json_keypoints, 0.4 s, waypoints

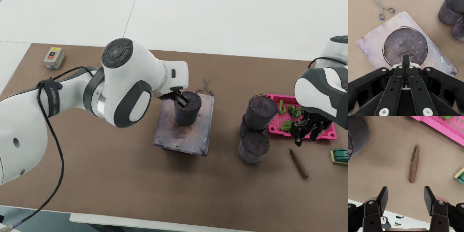R 403 -379 145, -26 -8 -96, 42 -91 -3, 56. L 468 33 235, 36 -35 -87, -69 -73 0, 0. Camera -10 5 864, 54 6 -84, 9 -100 -1
{"right": {"points": [433.9, -368.5, 259.9, 386.7, -343.9, 145.8, 418.5, -413.4, 143.2]}, "left": {"points": [424.6, 74.2, 339.2, 461.0, 25.4, 235.3, 474.7, 39.9, 235.2]}}

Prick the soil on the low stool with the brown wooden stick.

{"right": {"points": [442.2, -379.9, 239.1, 393.4, -358.4, 125.0, 420.6, -429.8, 125.5]}, "left": {"points": [422.2, 75.6, 339.5, 459.5, 27.1, 235.8, 473.3, 41.7, 235.9]}}
